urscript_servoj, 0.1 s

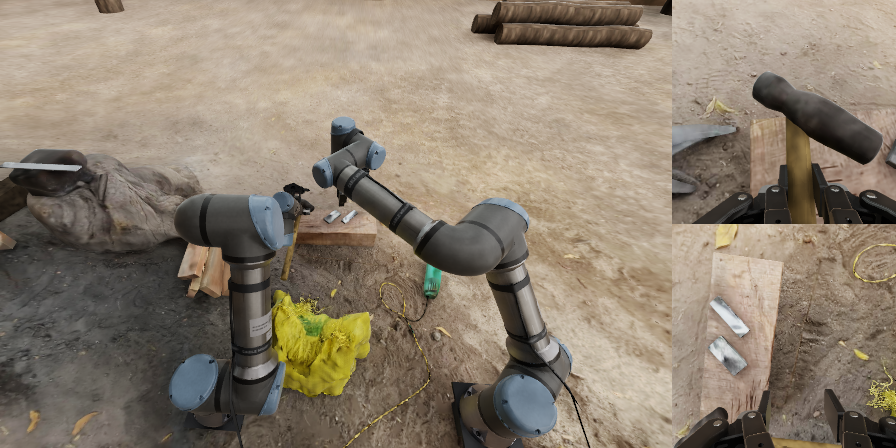R joints -44 -132 -47 -91 90 125, 639 69 367, 0 -1 -100, -99 -17 0, 48. L joints -89 -126 -107 0 87 3, 727 262 186, 59 -4 -80, -6 -100 0, 23. Camera -123 54 1096, 66 3 -75, 6 -100 2
servoj([-0.7740, -2.3063, -0.8163, -1.5927, 1.5700, 2.1890]) # right
rq_move(114) # right
servoj([-1.5451, -2.2017, -1.8719, -0.0068, 1.5221, 0.0609]) # left
rq_move(189) # left

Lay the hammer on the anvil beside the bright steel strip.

servoj([-1.5444, -2.1941, -1.8690, -0.0084, 1.5224, 0.0602]) # left
rq_move(255) # left
